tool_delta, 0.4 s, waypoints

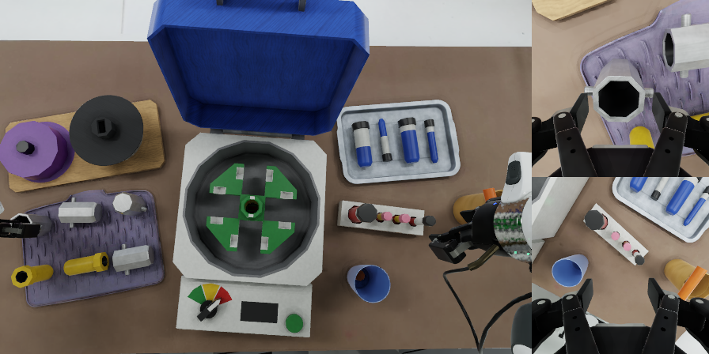R 327 580 3, 0 100 0, 83 0 56, 67. L -524 769 7, 0 100 0, 99 0 -13, 67. Camera 851, 2 99 16, 100 -2 0

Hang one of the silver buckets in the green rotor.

R500500500500500500499 L504498499500500500444
